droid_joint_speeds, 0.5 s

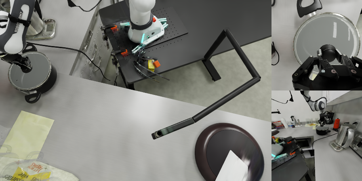R joints -13 38 16 -94 -14 128 -52, 10 -675 160, 0 3 -100, 48 88 3, 44. Camera 639 -290 1005, -30 13 -95, 38 92 0

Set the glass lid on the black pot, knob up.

[0.00, 0.02, 0.00, 0.00, -0.01, 0.02, 0.01, 0.95]
